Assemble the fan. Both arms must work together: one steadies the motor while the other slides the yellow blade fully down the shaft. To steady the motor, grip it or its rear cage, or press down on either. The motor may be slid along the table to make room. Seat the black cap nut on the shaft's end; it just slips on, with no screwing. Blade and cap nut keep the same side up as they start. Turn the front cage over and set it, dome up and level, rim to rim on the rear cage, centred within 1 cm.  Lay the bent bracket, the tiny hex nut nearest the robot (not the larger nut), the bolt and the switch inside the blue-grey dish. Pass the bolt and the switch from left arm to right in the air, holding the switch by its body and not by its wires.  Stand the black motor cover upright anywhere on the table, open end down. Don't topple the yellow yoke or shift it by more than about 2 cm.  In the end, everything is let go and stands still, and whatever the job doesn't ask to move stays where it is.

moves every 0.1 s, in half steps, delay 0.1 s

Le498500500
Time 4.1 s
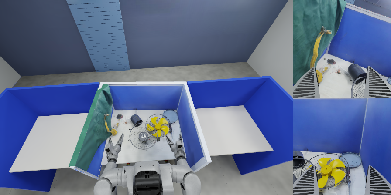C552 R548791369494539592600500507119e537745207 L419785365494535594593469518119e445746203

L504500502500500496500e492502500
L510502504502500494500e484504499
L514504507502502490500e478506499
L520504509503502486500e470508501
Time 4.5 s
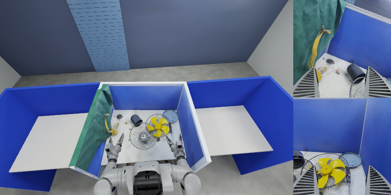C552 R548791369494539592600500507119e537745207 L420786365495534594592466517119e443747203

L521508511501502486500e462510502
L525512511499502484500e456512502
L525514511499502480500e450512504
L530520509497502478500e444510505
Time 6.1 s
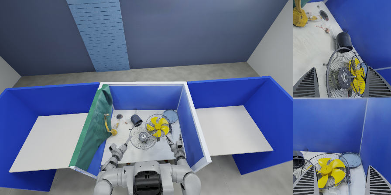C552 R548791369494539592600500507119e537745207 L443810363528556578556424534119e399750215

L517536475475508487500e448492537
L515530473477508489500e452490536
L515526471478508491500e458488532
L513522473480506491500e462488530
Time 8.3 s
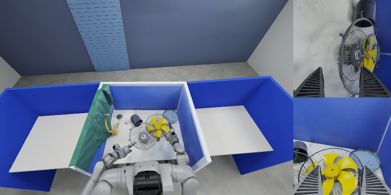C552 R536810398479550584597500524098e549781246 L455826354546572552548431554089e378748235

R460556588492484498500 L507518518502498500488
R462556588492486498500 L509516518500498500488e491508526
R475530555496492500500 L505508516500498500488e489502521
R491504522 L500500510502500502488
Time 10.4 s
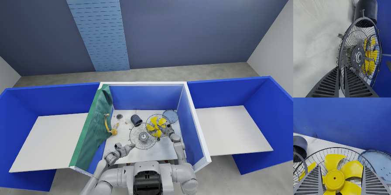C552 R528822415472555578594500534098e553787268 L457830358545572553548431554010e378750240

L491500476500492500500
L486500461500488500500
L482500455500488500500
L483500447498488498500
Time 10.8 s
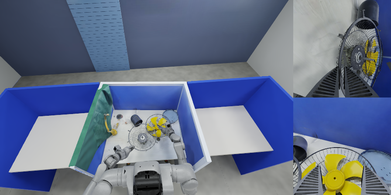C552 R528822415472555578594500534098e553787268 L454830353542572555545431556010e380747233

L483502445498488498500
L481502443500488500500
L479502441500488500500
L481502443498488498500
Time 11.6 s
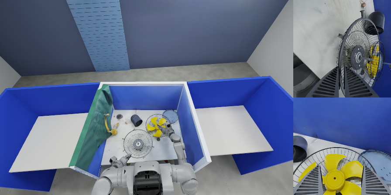C552 R528822415472555578594500534098e553787268 L448830334535572560537430562010e388731212

L496500490
L498500498
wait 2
R482534503500500500495 L500500500
R464566506500500500495 L500500502
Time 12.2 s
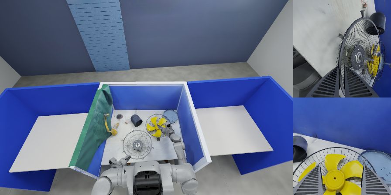C552 R526823415471555578594500534097e552787268 L447830332534572560536431562010e389728210

R472580509498502498495 L500500504
R480580509 L502500504
R491568512500502498495
R499558514
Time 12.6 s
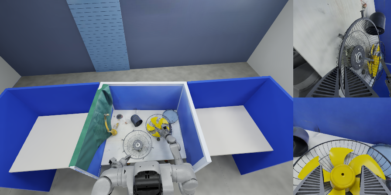C552 R519838417471556578594501535090e549787267 L447830332534572560537431562010e389729210

R505546514
R503540514
R504522510502502498494
R506506506502502498494
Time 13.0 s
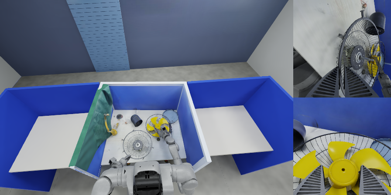C552 R519847419471556578594501534085e548787269 L447830332534572560537431562010e389729210

R506500502500500498488
R506500500500500498488
R506502500500502498488
R504502500500502500488
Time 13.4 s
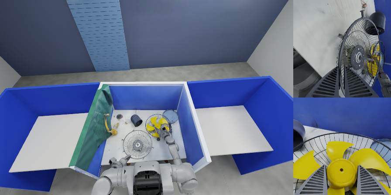C552 R519847419471555578594500534073e547788269 L447830332534572560537431562010e389729210

R502502498500500500494
R502502498500500500494
R502500498500500500494
R502500500500500500504
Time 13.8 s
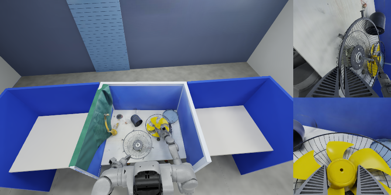C552 R519847419472555578594500534073e547787269 L447830332534572560537431562010e389729210

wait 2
R500478500
R500456500 L500500500
R502442502 L498500500
R502442502 L498498500
R500422502
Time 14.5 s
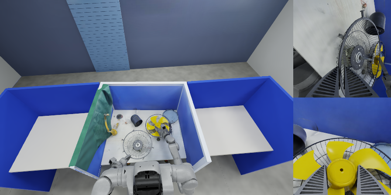C552 R519839419472556578594500534073e548788269 L447830332534572560537431562010e389729210

R500400502
R482386491502496502500
R469384476502492502500
R443410447502486500500
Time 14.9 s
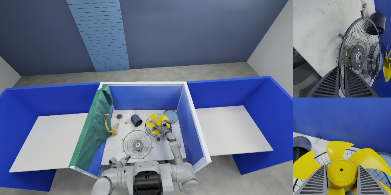C552 R518821417471556578594500535073e548788270 L447829332534572560537431562010e389729210

R420438426500482500500
R404476407498480500500
R403494401500480500500
R407504397500482500500
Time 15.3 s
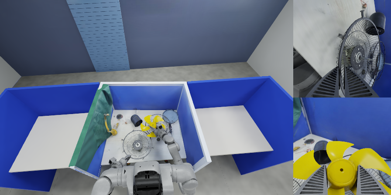C552 R501811402461555573588500547073e550787266 L447829332534572560537431562010e389729210

R407502399500482500500
R407500401500482500500
R407500403502482500500
R407500405502482500500
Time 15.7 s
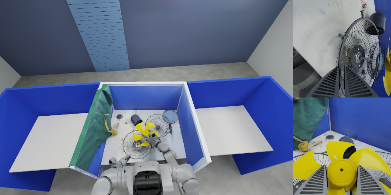C552 R481812381451556567581501558073e552784253 L447829332534572560537431562010e389729210

R409500403500482500500
R428500424500488500500
R445502445502494500500
R473500475
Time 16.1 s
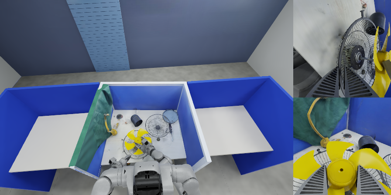C552 R464812364444556562575501566073e554781245 L447829332534572560537431562010e389729210

R492502492
hold
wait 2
R504500502
R506504500
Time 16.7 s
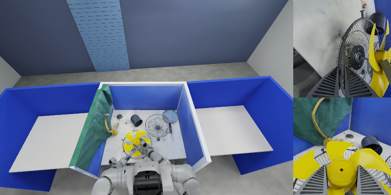C552 R462813362444555562574501567073e555780243 L447829332534572560537431562010e389729210

R506508500
R506510500
R504510498
R500512498
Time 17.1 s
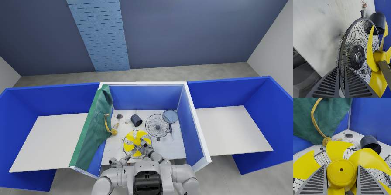C552 R464814362445555562575500567073e556779242 L447829332534572560537431562010e389729210

R498510498
R496506498
R494504496
R498504500
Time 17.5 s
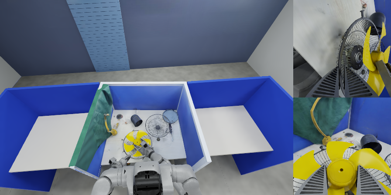C552 R464816362445555562575500567073e556779241 L447829332534572560537431562010e389729210

R504504504
R504502502
R496504498
R490504494
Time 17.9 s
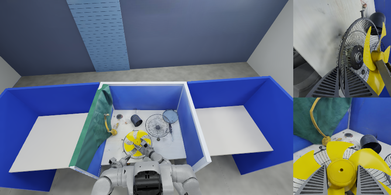C552 R464816362444555562575500567073e556779241 L447829332534572560537431562010e389729210

R492504496
R500504500
R504506504
R504506504
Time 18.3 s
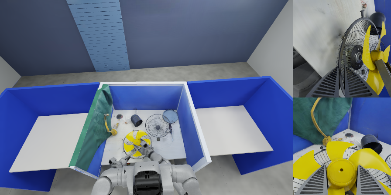C552 R463816362444555562575500567073e556779241 L447829332534572560537431562010e389729210

R502506502
R498506500
R498510500
R500514500
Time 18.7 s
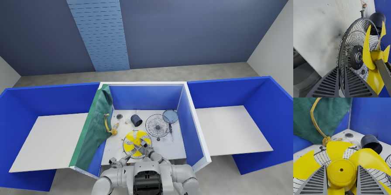C552 R463816362444555562574500567073e556779242 L447829332534572560537431562010e389729210

R500514498
R500510498
R500510498
R500512498
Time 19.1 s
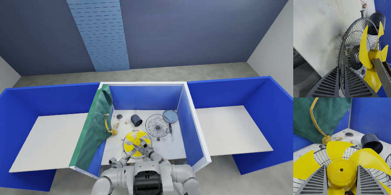C552 R463818362444555562574500567073e556779241 L447829332534572560537431562010e389729210

R500514498
R500510498
R500510498
R500512498
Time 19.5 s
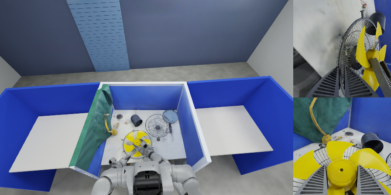C552 R463820362444555562574500567073e557778241 L447829332534572560537431562010e389729210

R500514498
R500510498
R500510498
R500512498
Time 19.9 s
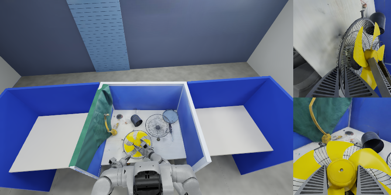C552 R463822362444555562574500567073e557778241 L447829332534572560537431562010e389729210

R500514498
R500510498
R500510498
R500512498
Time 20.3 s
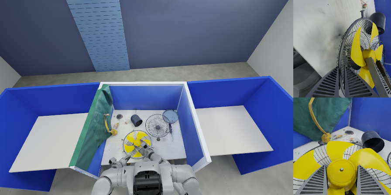C552 R463823362444555562574500567073e557778240 L447829332534572560537431562010e389729210

R500514498
R500510498
R500506498
hold
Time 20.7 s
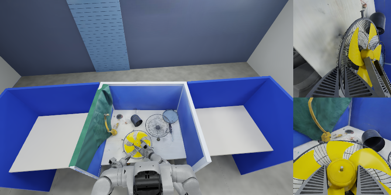C552 R463825362444555562574500567073e557778240 L447829332534572560537431562010e389729210

hold
hold
hold
R500502500498500500518
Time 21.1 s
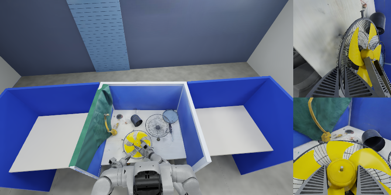C552 R463825362444555562574500567073e557778240 L447829332534572560537431562010e389729210

R500502500498500500518
R508466492500500498513
R517430483
R561444483498504500494
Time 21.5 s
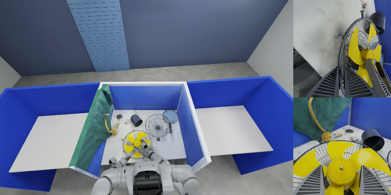C552 R464822361445556562575500567089e558777239 L447829332534572560537431562010e389729210

R601480485496510502494
R619500480494512502489
R612498471494510504493
R611498473494510504489
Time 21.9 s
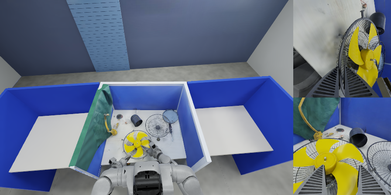C552 R486818360449557564579502561077e564770230 L447829332534572560537431562010e389729210

R609500475494510504493
R599508485496510504489
R588518494496510502493
R568540511496510500500
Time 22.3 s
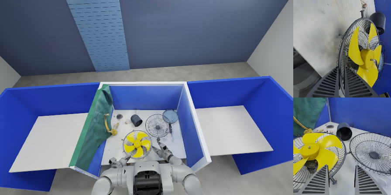C552 R508819357453559566583505555062e567760220 L447829332534572560537431562010e389729210

R549554528498508500500
R532566548502506498500
R521574561502506496500
R513578567502504494500
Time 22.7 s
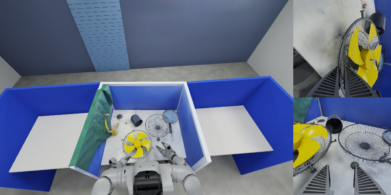C552 R518832362457561567586505550060e565763223 L447829332534572560537431562010e389729210

R514578573504504492500
R512578573504504494500
R513578571504504494500
R508542548504504496500
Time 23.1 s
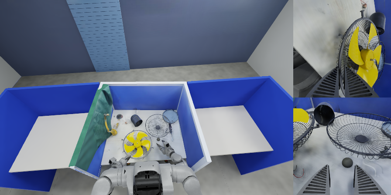C552 R520850373462563568588502548060e563772233 L447829332534572560537431562010e389729210

R501506524
R496492510
R494494506
R494494506
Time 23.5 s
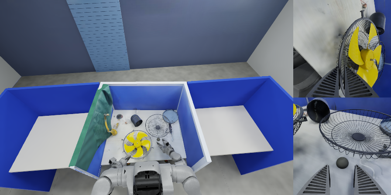C552 R522854377463562569589501546060e562775237 L447829332534572560537431562010e389729210

R496494506
R498494504
R498496502
R498496502
